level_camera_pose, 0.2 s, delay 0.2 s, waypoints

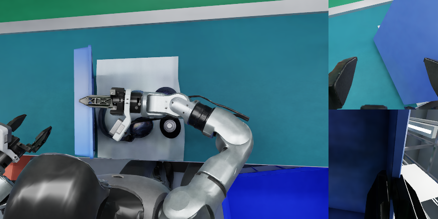R -302 557 76, -96 -27 4, 27 -96 2, 3. L -477 623 25, 33 60 73, 92 -3 -39, 82. Camera 850, -20 98 9, 98 20 0
R425639269404473504527404502003 L381656256533560573592497461082

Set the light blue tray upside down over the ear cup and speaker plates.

R424639269404473504527404502000
